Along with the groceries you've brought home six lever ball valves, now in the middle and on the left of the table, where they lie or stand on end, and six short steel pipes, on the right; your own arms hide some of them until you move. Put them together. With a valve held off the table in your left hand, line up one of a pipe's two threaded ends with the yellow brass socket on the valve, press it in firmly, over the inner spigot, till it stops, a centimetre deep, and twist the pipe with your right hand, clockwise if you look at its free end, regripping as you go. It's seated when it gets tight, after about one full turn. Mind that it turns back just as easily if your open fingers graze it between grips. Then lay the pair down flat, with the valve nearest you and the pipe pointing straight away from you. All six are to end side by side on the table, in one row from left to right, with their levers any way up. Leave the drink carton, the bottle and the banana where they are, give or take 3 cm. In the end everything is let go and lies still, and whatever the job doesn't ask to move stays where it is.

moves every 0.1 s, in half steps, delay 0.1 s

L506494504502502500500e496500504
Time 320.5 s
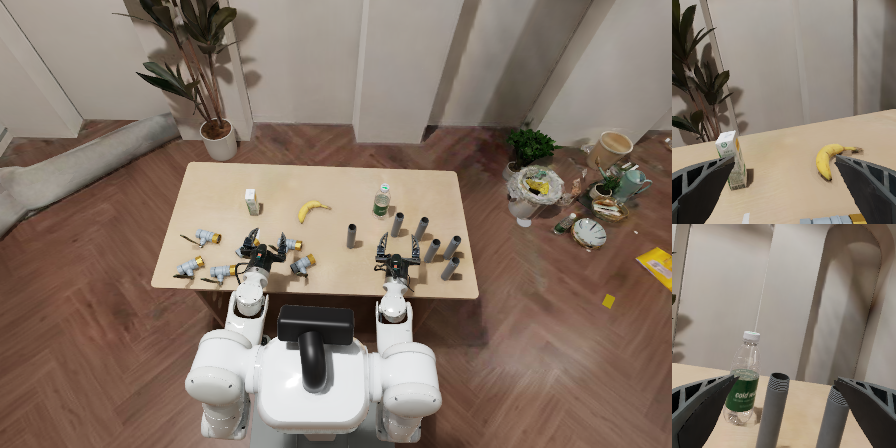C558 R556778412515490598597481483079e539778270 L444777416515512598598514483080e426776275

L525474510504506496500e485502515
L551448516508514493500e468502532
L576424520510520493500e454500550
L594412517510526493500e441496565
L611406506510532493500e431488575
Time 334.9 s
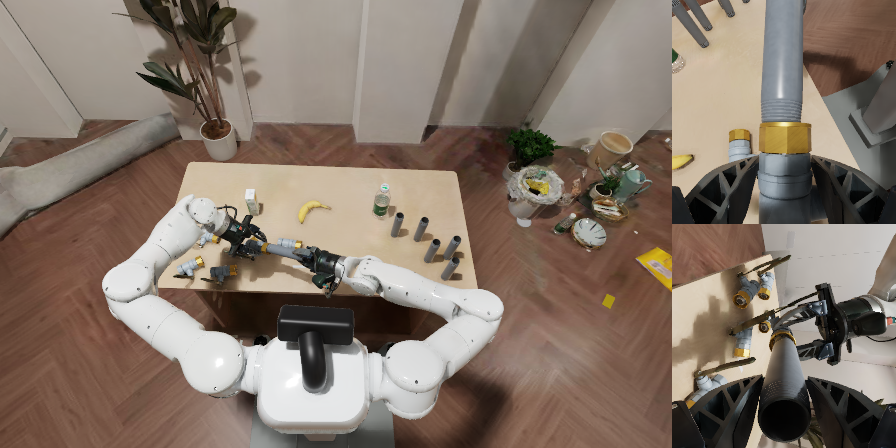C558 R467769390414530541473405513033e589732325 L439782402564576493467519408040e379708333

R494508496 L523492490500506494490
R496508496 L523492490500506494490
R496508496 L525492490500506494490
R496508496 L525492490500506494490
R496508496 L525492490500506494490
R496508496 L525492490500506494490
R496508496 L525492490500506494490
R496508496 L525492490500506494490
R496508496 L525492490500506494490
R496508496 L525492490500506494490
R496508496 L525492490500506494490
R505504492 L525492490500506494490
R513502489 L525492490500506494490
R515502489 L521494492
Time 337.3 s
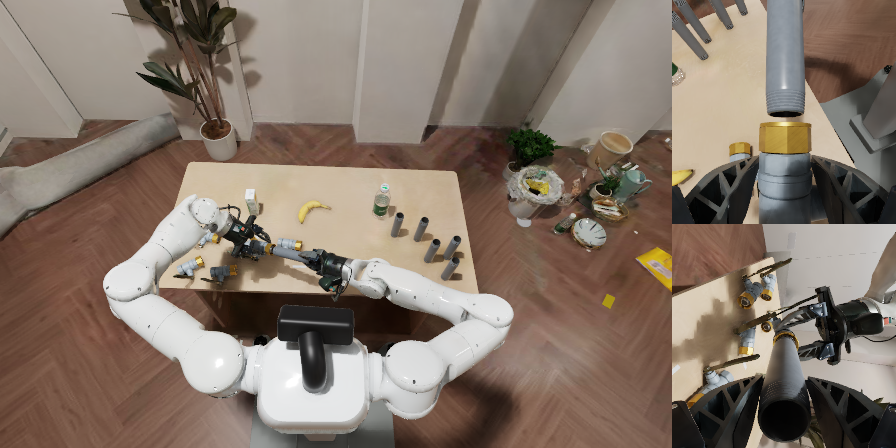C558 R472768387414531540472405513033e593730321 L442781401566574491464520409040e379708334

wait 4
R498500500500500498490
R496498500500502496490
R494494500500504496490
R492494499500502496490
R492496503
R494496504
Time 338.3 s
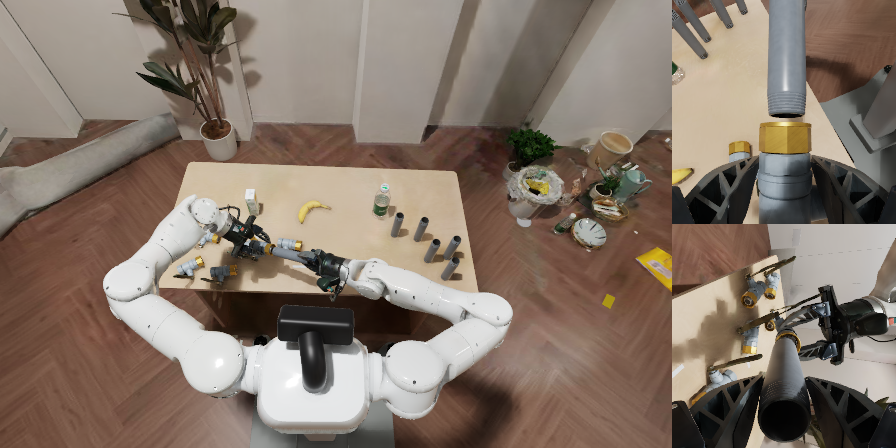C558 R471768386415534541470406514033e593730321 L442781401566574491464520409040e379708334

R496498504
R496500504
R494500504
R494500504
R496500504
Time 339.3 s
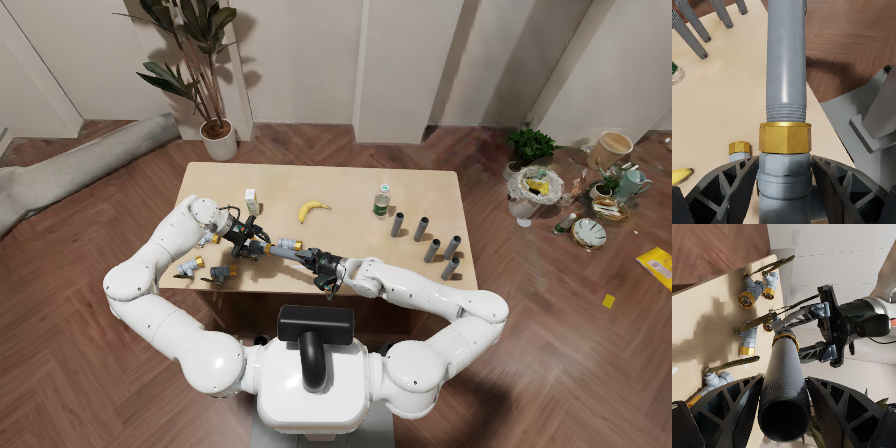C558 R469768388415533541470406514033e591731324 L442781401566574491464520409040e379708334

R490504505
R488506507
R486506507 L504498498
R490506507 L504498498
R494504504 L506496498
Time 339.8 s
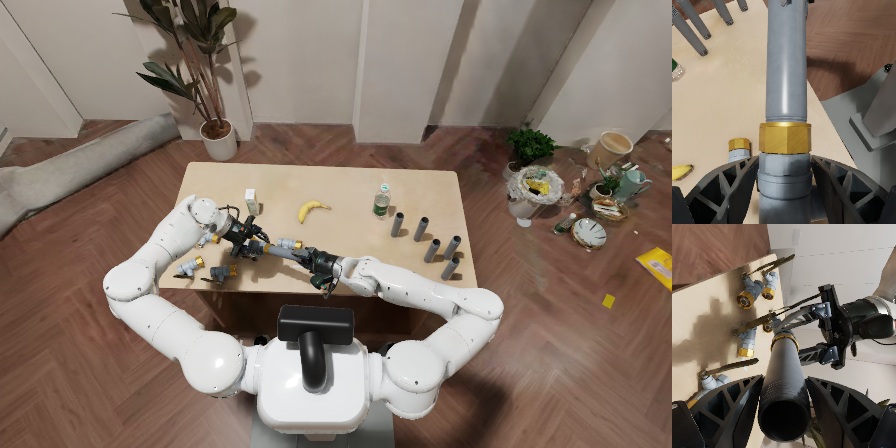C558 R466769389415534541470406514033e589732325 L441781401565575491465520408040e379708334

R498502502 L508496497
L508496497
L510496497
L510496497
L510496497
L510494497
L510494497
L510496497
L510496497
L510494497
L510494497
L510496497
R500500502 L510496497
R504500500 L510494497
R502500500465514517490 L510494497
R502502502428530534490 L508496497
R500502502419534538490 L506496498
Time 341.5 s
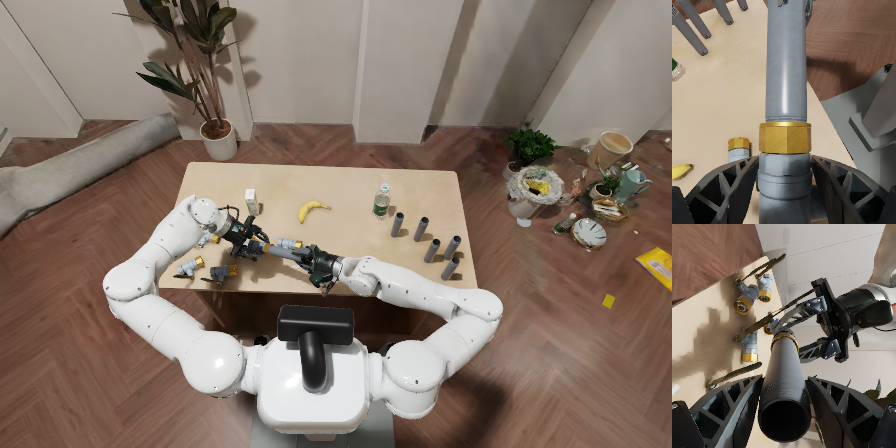C558 R466769389415534541485411542033e589734324 L441781401566575491465520409040e379708334

R498502500421532538490 L506496498
R498502500421532540490 L506496498
R498502502421534540490 L504496498
R498500502421534540490e484550477 L504496500
R498500502421532540490e482554473 L504496500
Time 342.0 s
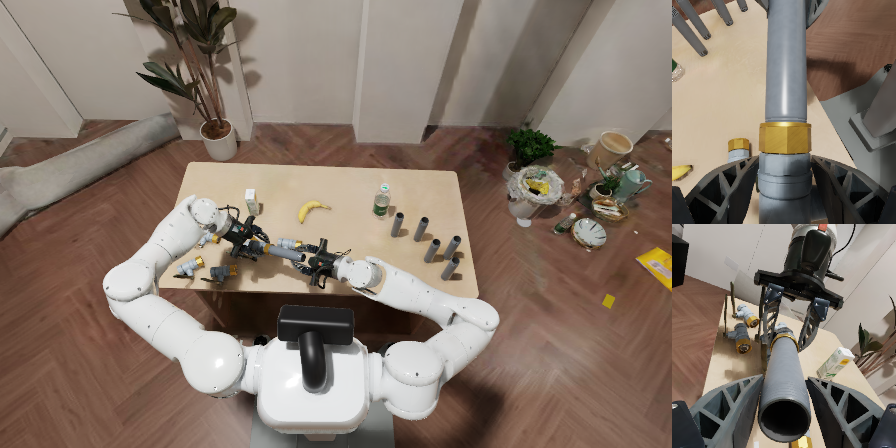C558 R466769388416535541531469590033e587742320 L441781401566575491465520409040e379708334

R498500502419534542490 L504496498
R498500502419534540490 L504496498
R498500504421534540490 L504498500
R498500504421534542490 L504498500
R498500504421534542490 L504498498
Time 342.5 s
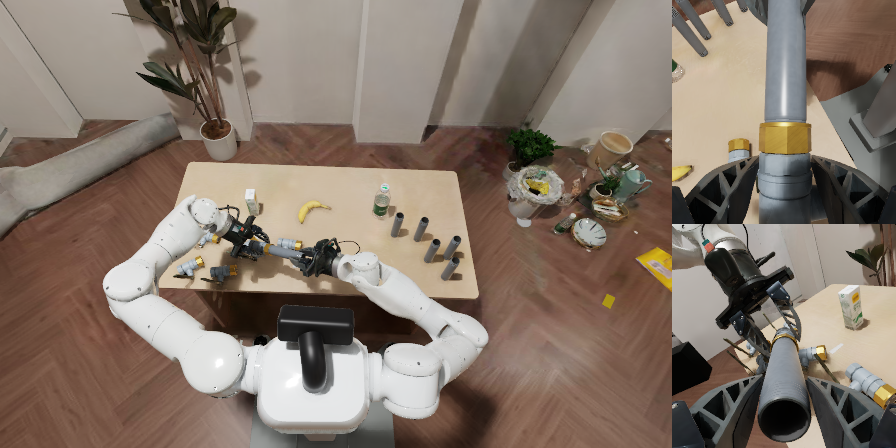C558 R466769388415534541553552567033e582754314 L442781401566575491465520409040e379708334

R498500504421534540490 L504498498
R498500504456520523529 L504498498
R498502504490506507529 L504498498
R498502498498500502519
L494498504
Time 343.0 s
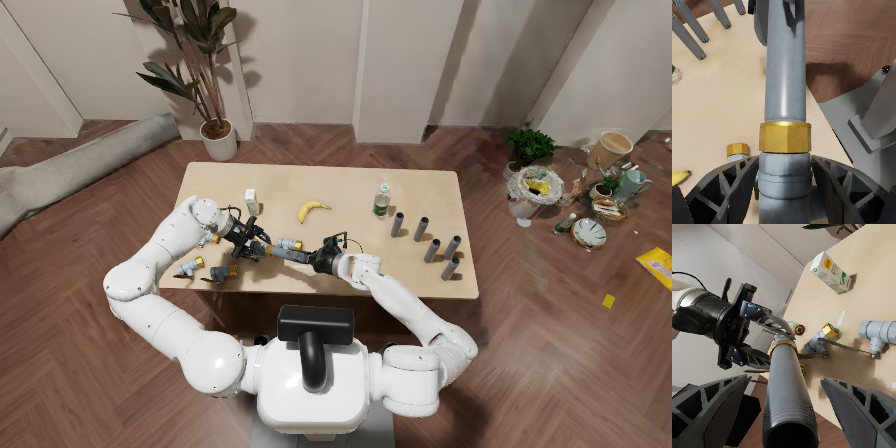C558 R466769389416534542550579535060e577760310 L443781400566574490464520409040e380708334

L494498504
L496498504
L498498502
R500500500541482481500
R500500500581466460500
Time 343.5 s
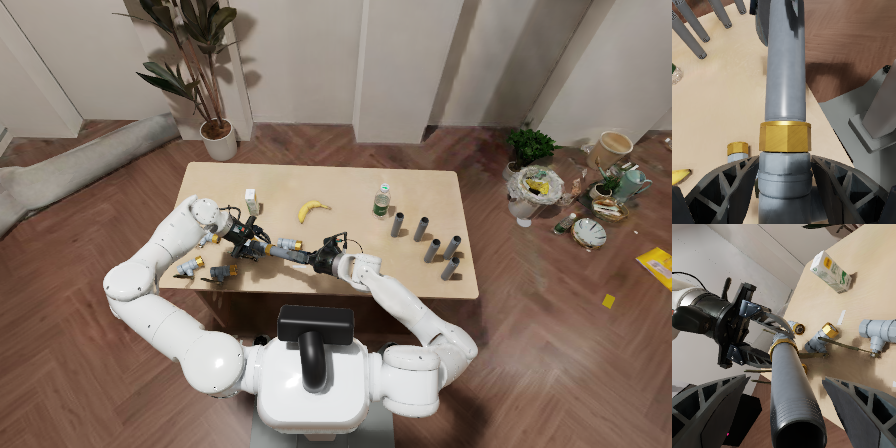C558 R465769389415532542551571548060e578758311 L442781401566574490464520409040e379708334

R504504500591464451500
R504500500591464453500
R504498500591462453500
R504500500591462453500
R504498500591462453500e517462519
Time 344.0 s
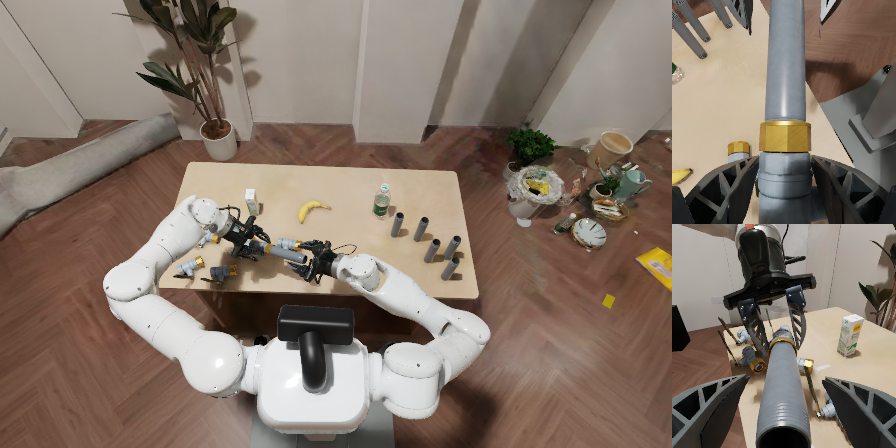C558 R466769389415533542538483591060e584748317 L442781401566574490464520409040e379708334

R504498500593464453500e515466515
R502498500591464455500
R504500498589462453500
R504498502591464453500
R504498502593464453500
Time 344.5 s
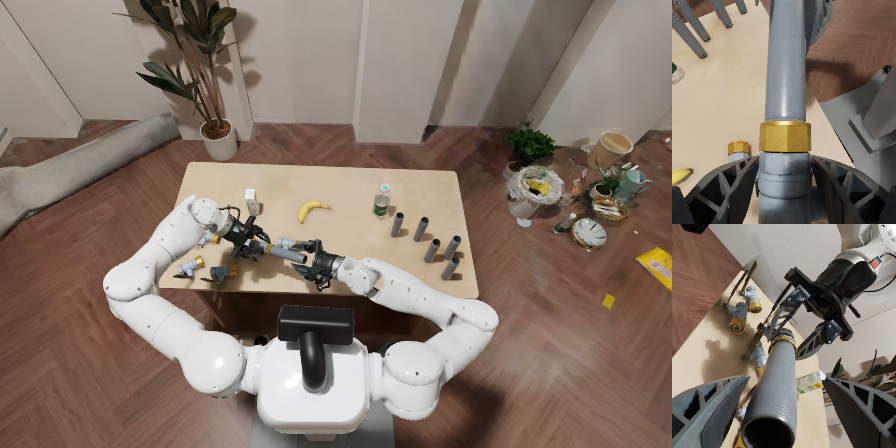C558 R466769389416534542486411544060e588739322 L442781401566574490464520409040e379708334

R502498500591464455500
R502498502591464455500
R504500502550480474460
R504500502510496493460e502502496
R502498502500500500472e500508494
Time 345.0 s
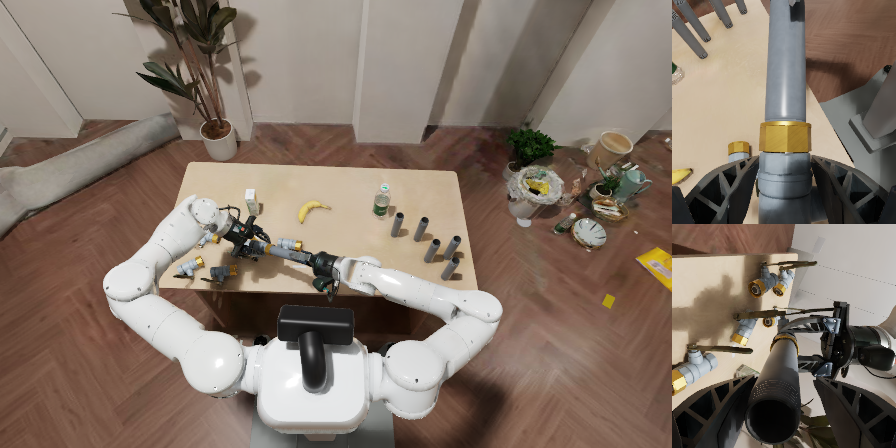C558 R467769389416535541456411485033e589734324 L442780401566574491464520409040e379708334

R500496500500500502486
R498498500502500500486
R498496500502500500486
R496498502
R494500502
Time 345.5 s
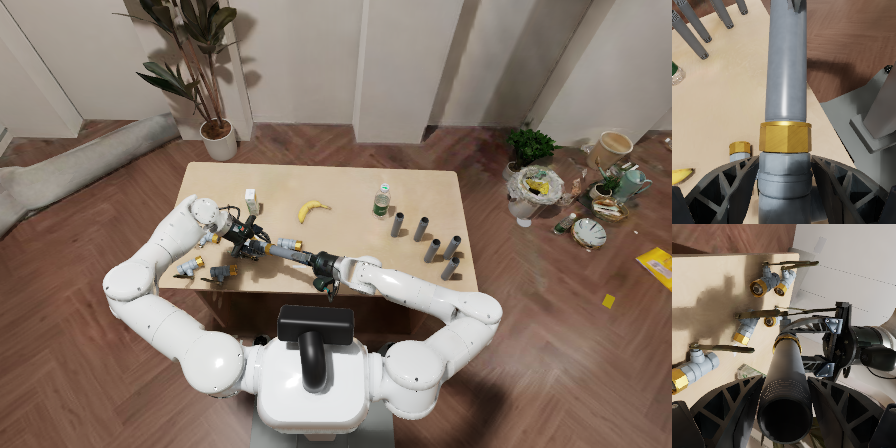C558 R466769389416534542456411485033e589736323 L442780401566574491464520409040e379708334

R494500502465514519490
R496500502430528535490
R496500502423532540490
R496498500423532540490
R496498498423532540490
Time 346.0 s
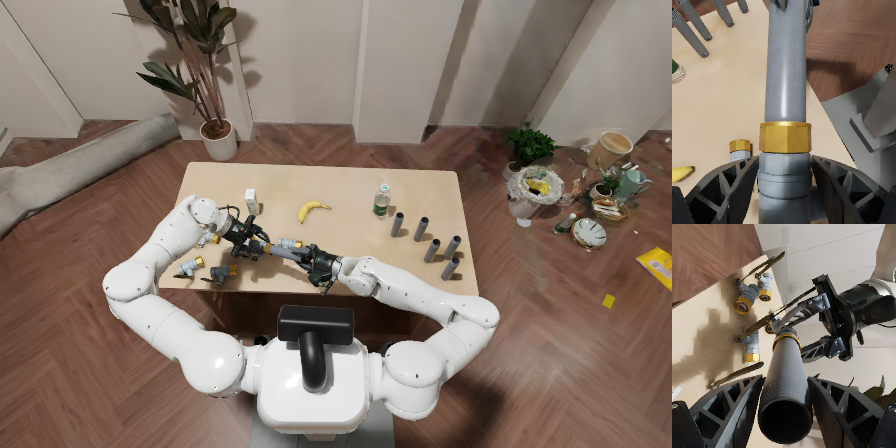C558 R466770389416534542486412544033e587740322 L442781401566575491465520409040e379708334

R496498500423532540490 L504500498
R496496500423532540490
R498496500423532540490e480550475
R498496502423532540490e476554470 L502500498
R498498502421534542490
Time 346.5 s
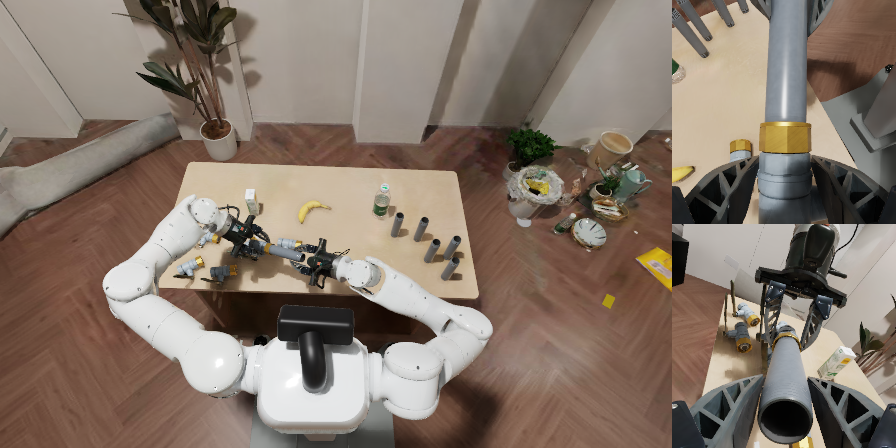C558 R466770388416535541531470590033e583750317 L442781401566575491465520409040e379708334

R496498504423534542490
R498498504423534540490
R500498504421534540490 L502500496
R500500506421534540490 L502500496
R500500506421534540490
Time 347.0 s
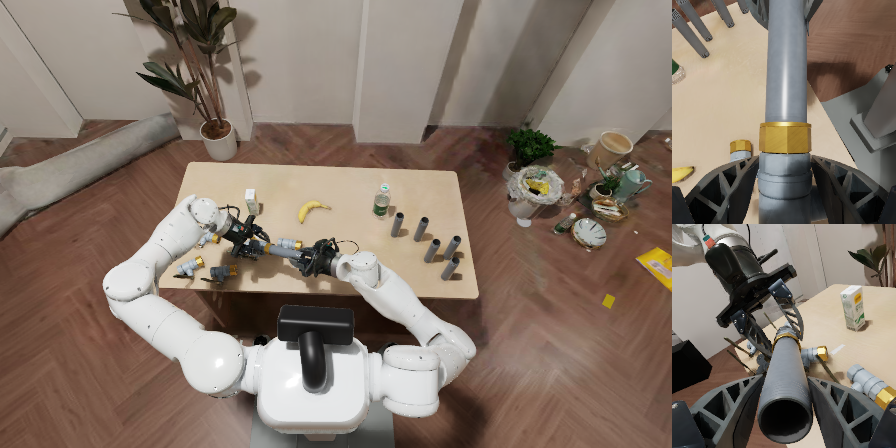C558 R465769388415535540553558562033e571764308 L442781401566575491465520409040e379708334

R500502506421536540490
R500504506421536540490
R500504504421536540490
R500504506421536540490e460520479
R500504504419534540490e467514482
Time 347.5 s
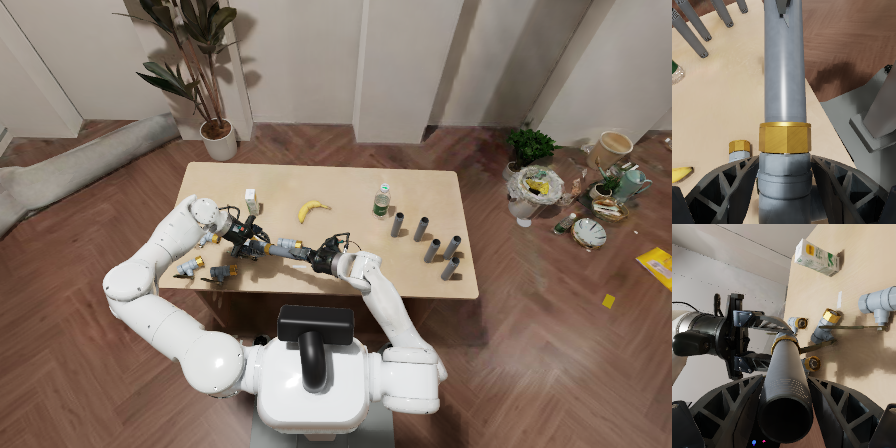C558 R465769389415534541534594494033e557774300 L442781401566575491465520409040e379708334

R500504502421532538490
R498504502421534540490
R498502500454520526529
R496498498489504509529 L502498504
R500500502500500500519 L498500504
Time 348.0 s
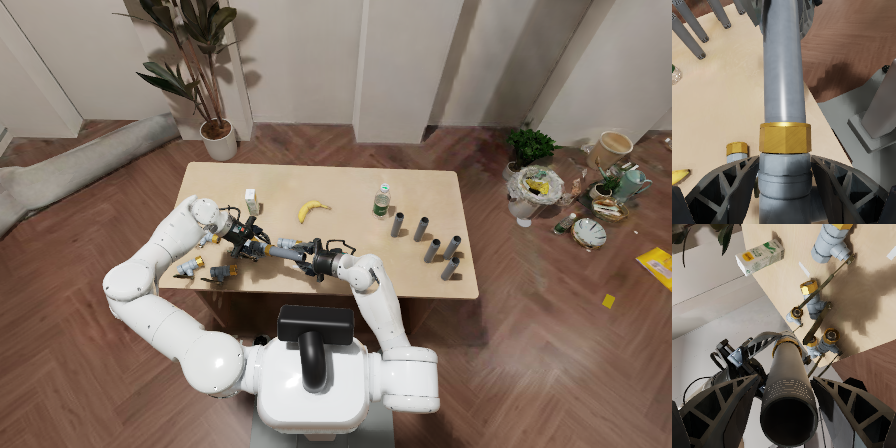C558 R465769389416534542505583444059e549777297 L442781400566574490464520409040e379708334

L498500504
L498500504
L498500504
hold
hold
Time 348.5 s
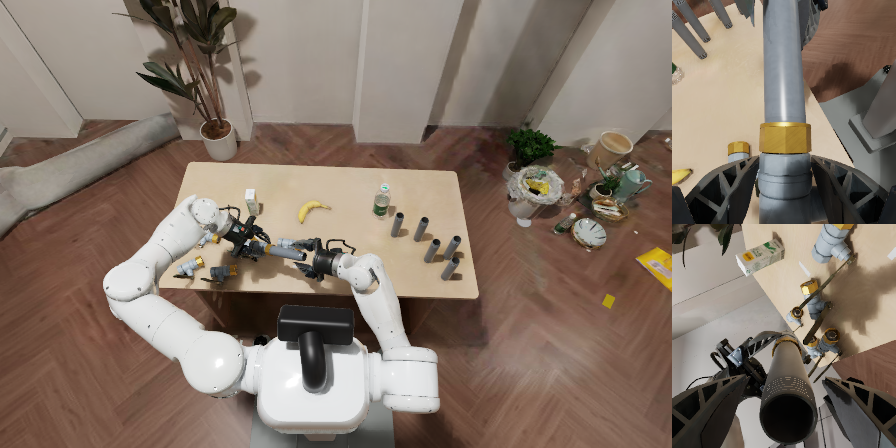C558 R465769389416534542506583444060e550777296 L442781401566574490464520409040e379708334

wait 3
R521492490
R543484479
R552482474 L496510506498490502490
R552484474 L495520510494480502490
R552484474 L512524501492472503490
R554484474 L532524494490466505490
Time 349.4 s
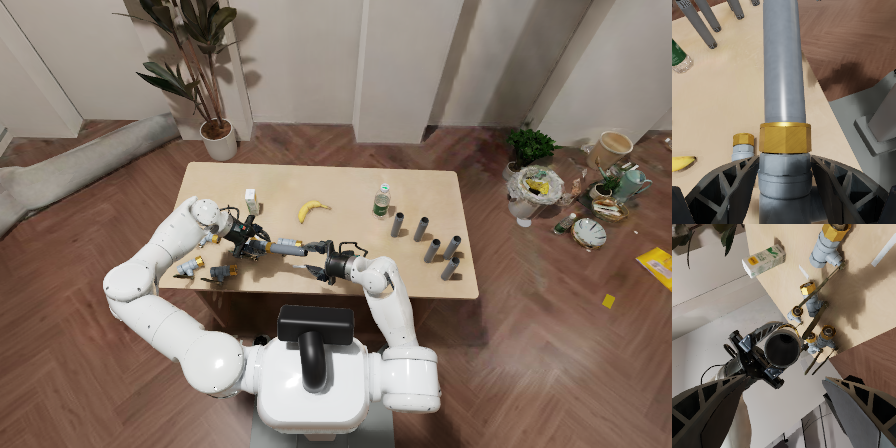C558 R478763383415533542505583444060e557776291 L444784404565576500481516403040e379708332

R549492488512502493493 L545520487490468503490
R544500505523502488493 L545518487490468503490
R543504509525502488495 L541520487490466503490
R543504511525502486500 L543520487490466503490
R543504509525502486500e533486479 L543520487490468503490
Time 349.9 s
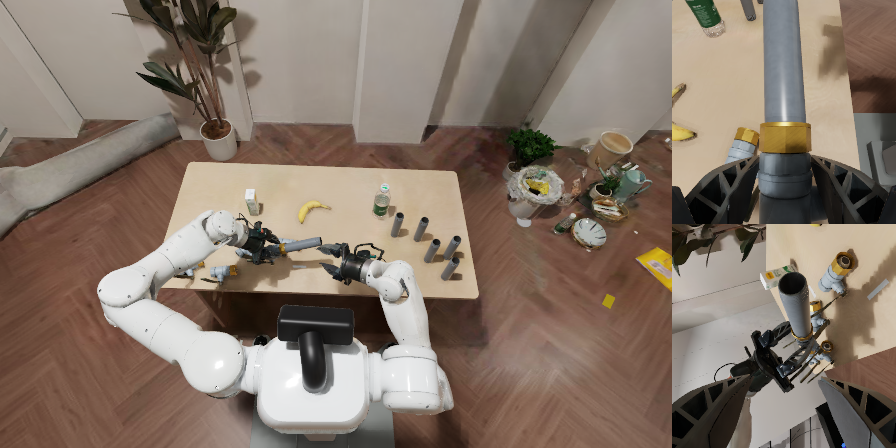C558 R488763384419532549512591461053e563774286 L453789403561578514512509401040e377709330

R543502509527500488500e532486477 L545518489490468503490
R543506509525498486500 L547518490490468503490
R543506511523496486500 L551518488492468503490
R543504511523492484500 L549518488492468503490
R543506511521488484500 L549516488490470503490
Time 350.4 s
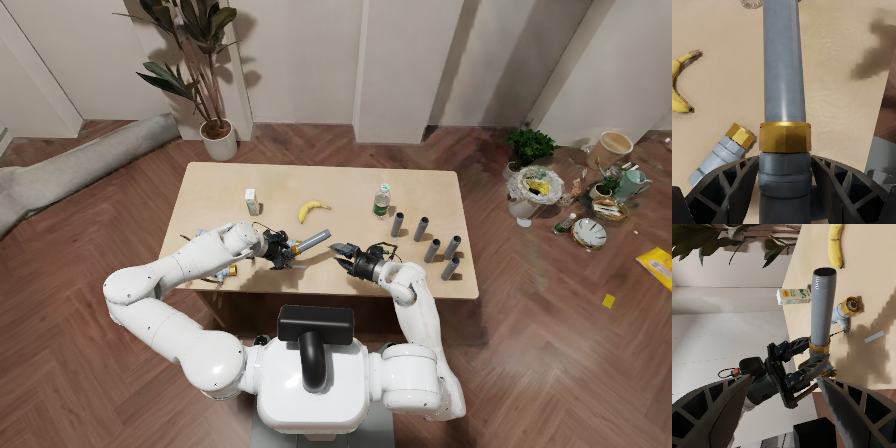C558 R500763387420529553526596487053e571770283 L465795402549582527548501412040e380713334

R541502511521486484500 L549516490492468503490
R541500513521486484500e550470518 L552516492492468503490
R539498513521486484500e556462520 L551518488492468503490
R539506511521484480500 L550516492492468503490
R537504511519484483500 L550516492492468503490
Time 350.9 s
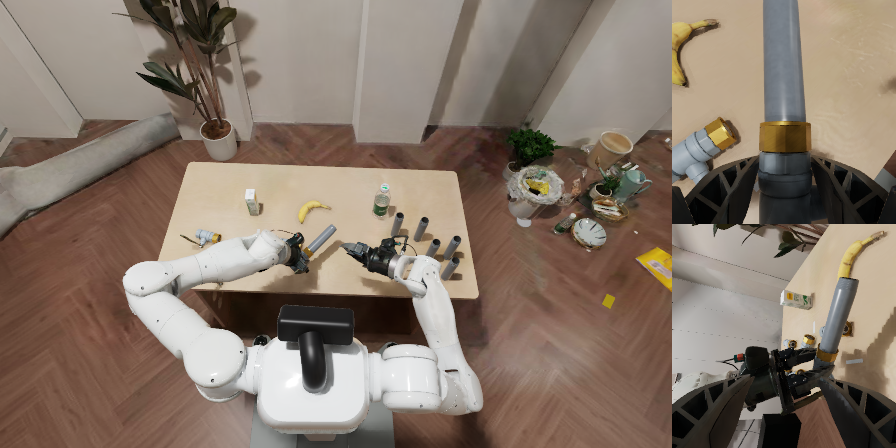C558 R508763389417530547538592508053e579764286 L474799401537586534572497431040e387719341

R539498515519486485500e538468521 L550516494494468502490
R541496515521486484500e550456520 L548516496494468502490
R541504511521484482500 L548516498492466503490
R539502511521484484500 L548516500492466503490
R539502511519484483500e550442518 L548516500494466502490
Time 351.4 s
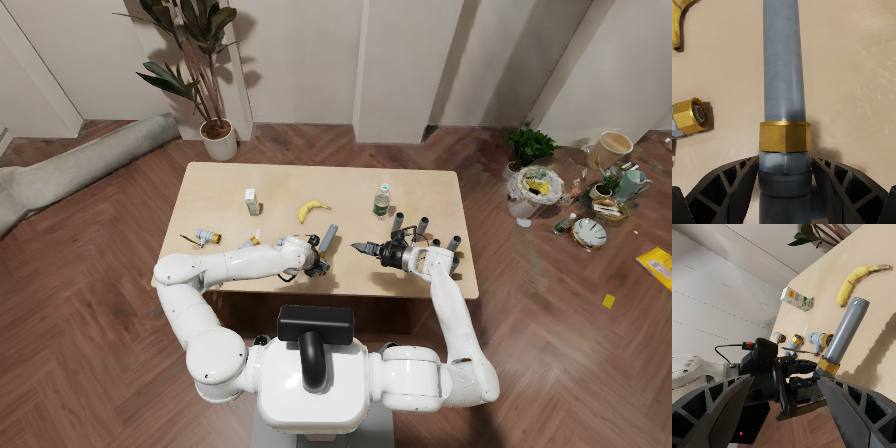C558 R518763392414533540547582534053e589755291 L487804400520591537593495462040e403727350

R541502511519484483500e544442521 L546516499494466502490
R543500513521486482500 L546516499492466503490
R541500513521486482500 L546516501492466503490
R539498513521484484500e532442520 L546516501494466502490
R539498515521486484500e532438520 L534532501496476502490
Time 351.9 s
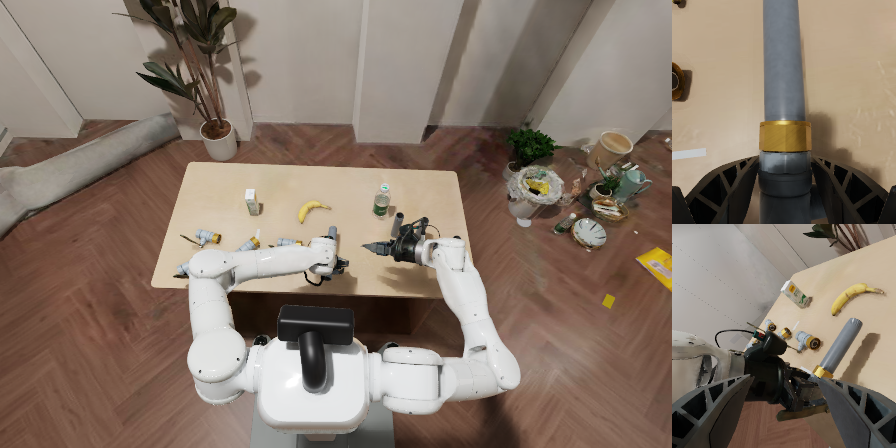C558 R526763394413537534550568554053e596745296 L497809399506594534600496492040e417733355

R545500515521486480500 L520550502498488502490
R541498513521484482500 L504546504
R539496515521486484500 L500534502
R539496513521486484500 L500516504502500500517
R539496513521484484500e507472516 L500506502502502500517
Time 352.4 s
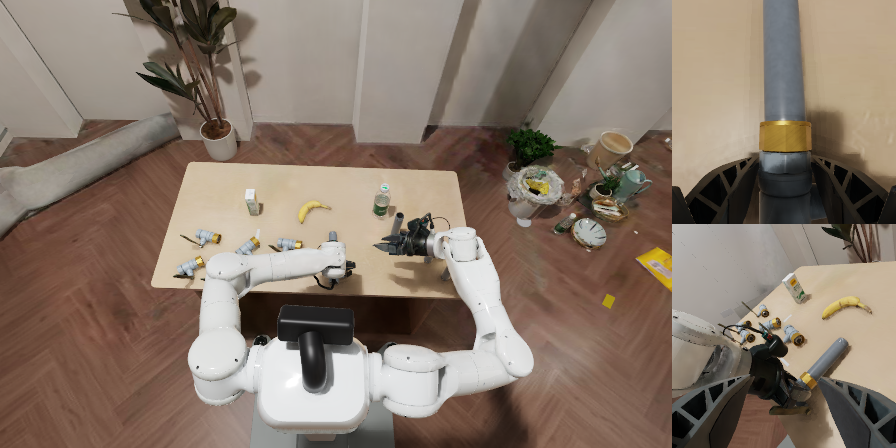C558 R537764396415544529550548572053e600735300 L499817399504594533600497499043e424736356

R539496513521486484500 L496476500502506500512e489474509
R541496515521486484500 L490450501502510502500e479458512
R539496513521484484500 L477452514504524502500
R537496513521484486500 L469470516504536502500
R535494513521484486500 L461478519502538502500
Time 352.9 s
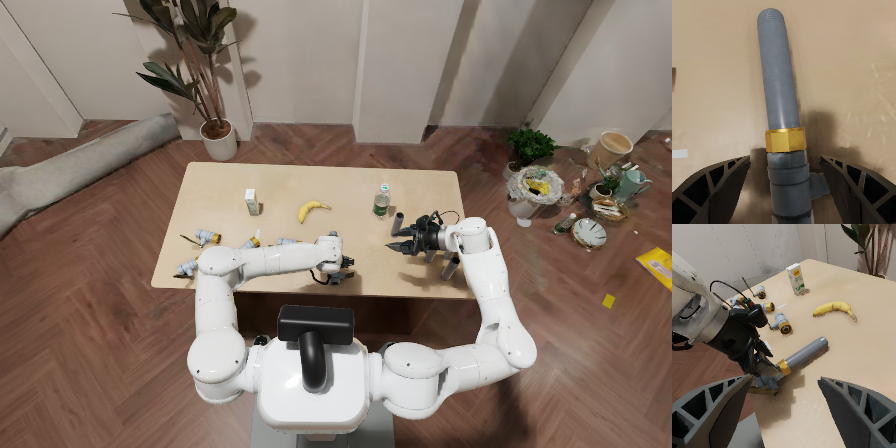C558 R548764399418551525542524588053e600731305 L496807402511594533598496478055e417729356

R537498513521486484500 L465478517502538502500
R535496513521486486500 L461478519504536502500
R537498511521484486500 L463480515502538502500
R539502513517486481500 L459484517502538502500
R541504515512488477500 L459490519502536502500
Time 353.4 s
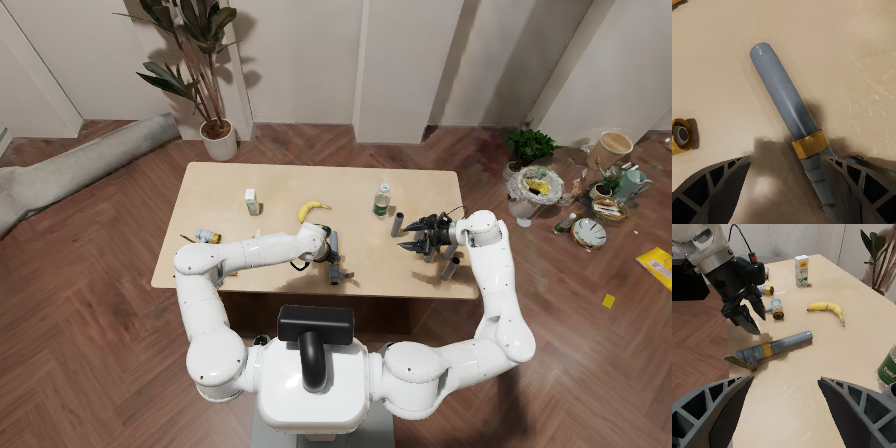C558 R558765402424560523531502595053e600728309 L489800406523593529584496445055e406721354

R537504515504490476500 L453500520500536502500
R535506513498494472500e498468528 L452506522500536502500
R531506514496496472500e498464526 L448508522500534504500e480460496
R539504513496496470500 L449510520500536504500e488450501
R537506513494496470500 L446506526502536506500
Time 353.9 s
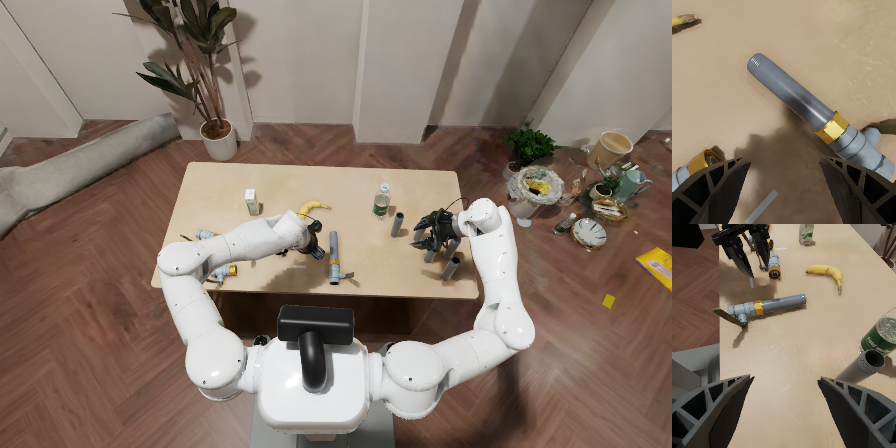C558 R567768404439577518526499596053e599723315 L481799411532592521561496421055e401715353

R531508514494498472500 L444508524502534504500
R529508514494498472500 L446510522502536504500
R531508512494496472500e490468527 L444512522500536506500
R531508512494496472500e490464527 L448510522500536504500
R537506513494496470500 L448508522500536504500
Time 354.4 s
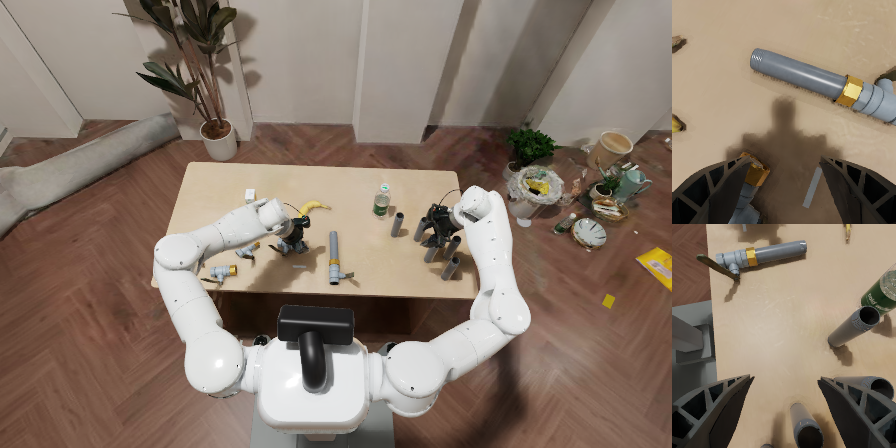C558 R576772406461591510524499597053e596718322 L471799417538592510530498405055e402708354

R535506513494496470500 L446510522500534506500
R531508514494496470500 L448510522500536506500
R529508510494498474500 L449510520500534504500
R523506508494498478500 L455510517500526504500
R521506506495498482500e489472517 L461514511500520504500
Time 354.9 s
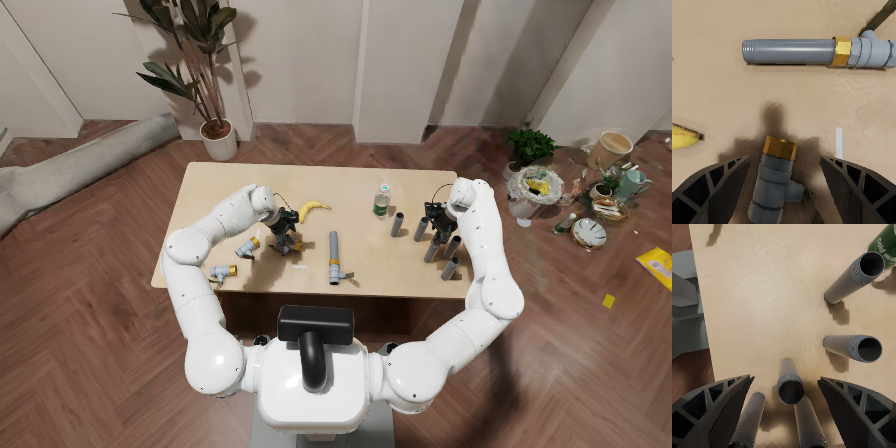C558 R585775409484599504521500598053e592714328 L461798423539592500500500400055e407706356

R510502505497498490500e493474511 L474514502498512504500
R513498507499498490500 L476514500498510506500
R512500505499498490500 L476512500498512504500
R512504503499498490500 L474512502498512504500
R512504503497500490500 L474512502498512506500
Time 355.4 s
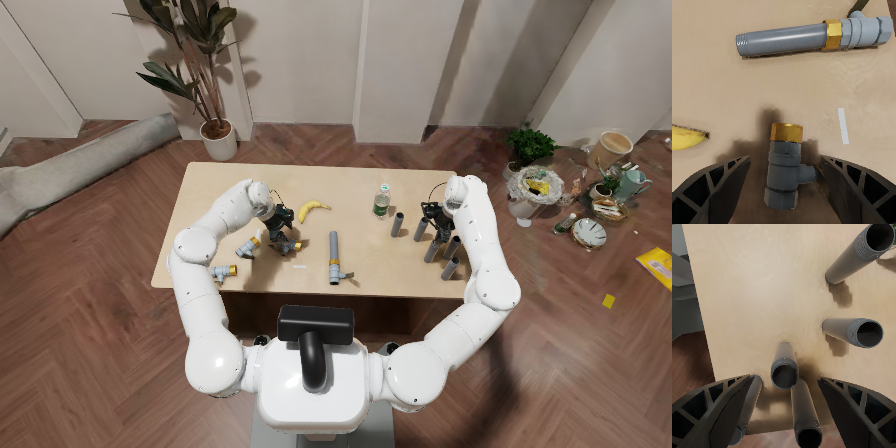C558 R588776409494600501520500598053e590710330 L458799425539592496488501401055e410708358

R512504505497500490500e491478511 L476512502498512504500
R510502505497498490500e491474511 L474512502498512504500
R512496503499498492500 L478514498498508506500
R502496504 L486512495
L487512493
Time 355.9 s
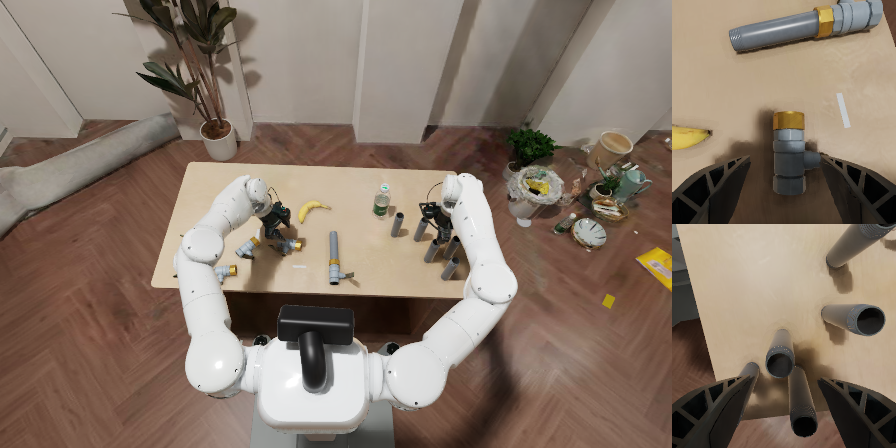C558 R590777410500600500519500598053e589707332 L456799426538592493481501402055e413710359

L487512493
L487512493
L487510493
L492506495
L496504496
L498502498
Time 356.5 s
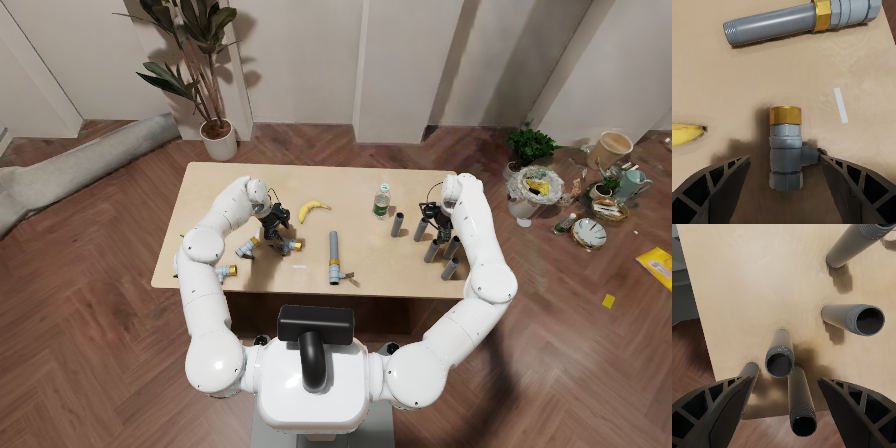C558 R590777410500600500519500598053e589707332 L454800426536593493480500402055e414711359

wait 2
R494528494 L510526497
R489552489 L520548496
R495544484 L518540495
R501538490 L514532497
R500538496 L514530501
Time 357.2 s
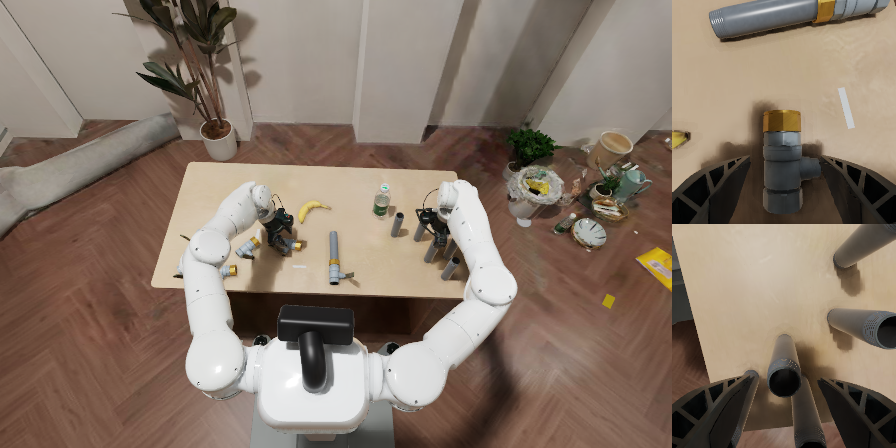C558 R589786409500600501519500598053e589710332 L457809425536593492480500402055e417715360

R500540494e496502504 L518532497
R500532496e496496504 L514526499
R504514498 L508514501
R500510500 L506512502
R500514500 L506512502
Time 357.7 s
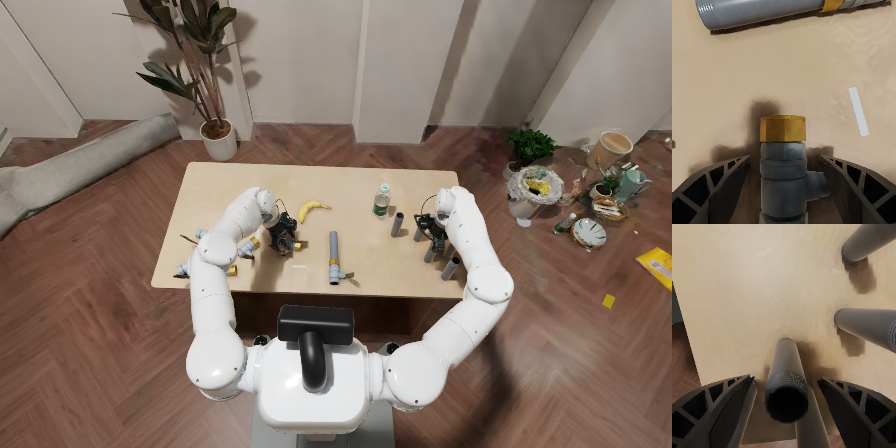C558 R589791409500600500519500598053e589711332 L459814425536593492480499402055e420719360

R500518498 L508514499
R500518498 L508512499
R500518498 L508514501
R500518496 L508514501
R500514496e498492504 L506508500
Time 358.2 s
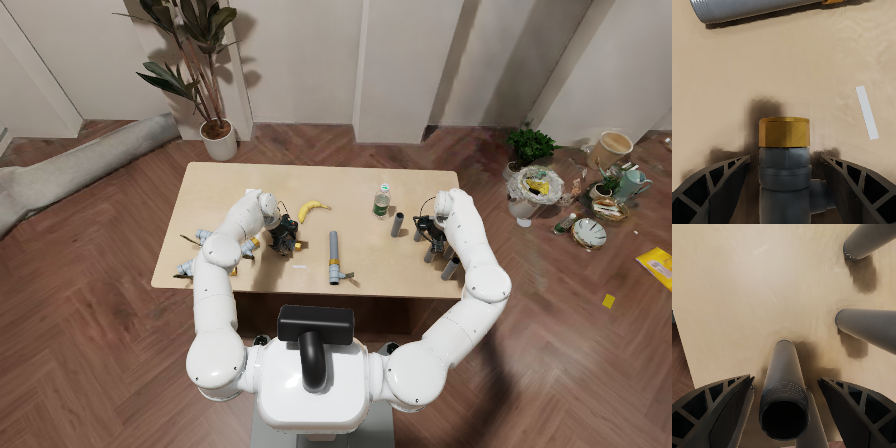C558 R589795409500600500519500598053e588711333 L460817424536593492480500402055e421721360

R500508498500500500465e498490504 L504502500500498498467
R504496502500500498465 L502500502502498498467
R500496500500500500479 L502500500500498498480
R500498500500500500486 L502500500500500498483
R500498500500500500486 L502500500500500500483
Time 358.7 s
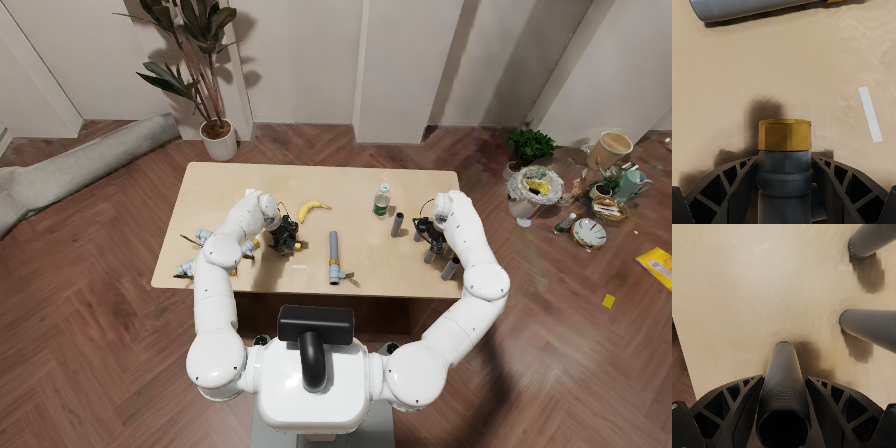C558 R589796409500600500519500598033e588711333 L460818424536593493480500402040e421721360

R502498500500500500486 L502500500500500500483
hold
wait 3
R490478499504496502490 L502488500
R482454495508492503490 L502476500
R461456493517486509490 L500466502
